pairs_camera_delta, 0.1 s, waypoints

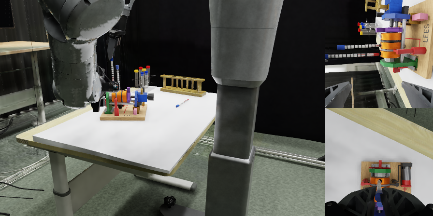R -191 -197 1037, -25 92 31, 1 -32 95, 10. L -205 -70 932, 3 -7 100, 1 100 7, 59. Camera 389, 0 -95 -32

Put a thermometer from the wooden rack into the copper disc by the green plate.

R: position x=+0 y=+4 z=+3 rotation rx=-0.2 ry=+0.1 rz=-0.2 grip=-7 | L: position x=+0 y=+0 z=-1 rotation rx=+0.1 ry=+0.3 rz=-0.2 grip=+1
